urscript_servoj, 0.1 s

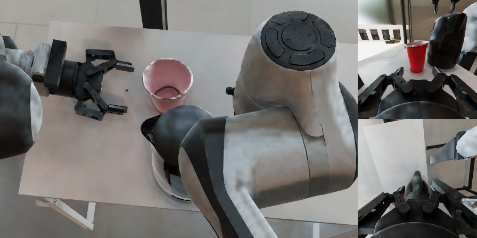R joints 7 -26 16 -149 8 124 70, 361 -97 273, 1 0 -100, -99 14 -1, 70. L joints 1 50 14 -110 -79 84 116, 512 132 51, -4 -99 -16, -100 4 0, 85. Camera 133 -3 1019, 32 3 -95, 8 -100 0
servoj([0.1141, -0.4590, 0.2851, -2.6060, 0.1417, 2.1623, 1.2195]) # right
rq_move(45) # right
servoj([0.0121, 0.8655, 0.2474, -1.9211, -1.3808, 1.4723, 2.0323]) # left
rq_move(0) # left

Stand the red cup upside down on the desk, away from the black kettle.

servoj([0.1145, -0.4482, 0.2867, -2.6001, 0.1451, 2.1636, 1.2246]) # right
servoj([0.0151, 0.8723, 0.2444, -1.9132, -1.3839, 1.4686, 2.0333]) # left
